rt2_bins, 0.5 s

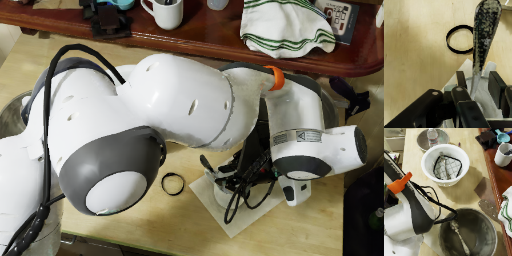R 401 -208 121, -7 69 -72, 99 11 0, 30. Camera -53 -310 1025, 51 20 -84, 37 -93 0

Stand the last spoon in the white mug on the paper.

0 130 115 143 128 128 128 167
